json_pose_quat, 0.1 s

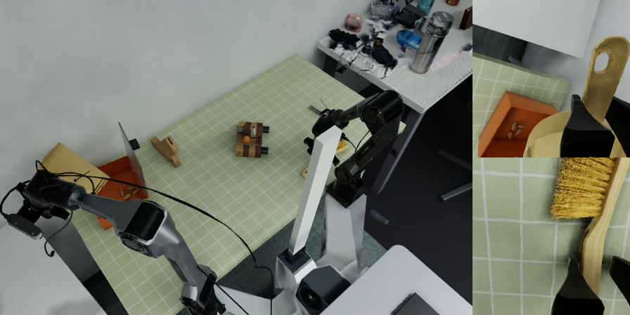R 135 -336 16, 1 -17 -98, -100 -5 0, 40. L 422 507 231, 48 16 -86, 78 38 50, 28. Camera -321 443 1147, 47 -39 -79, -64 -77 0
{"right": {"position": [0.135, -0.336, 0.016], "rotation": [0.060, 0.721, -0.687, 0.063], "gripper": 0.040}, "left": {"position": [0.422, 0.507, 0.231], "rotation": [0.166, 0.518, 0.815, 0.201], "gripper": 0.028}}

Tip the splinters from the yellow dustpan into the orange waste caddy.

{"right": {"gripper": 0.041}, "left": {"position": [0.407, 0.511, 0.270], "rotation": [0.169, 0.574, 0.759, 0.256], "gripper": 0.017}}
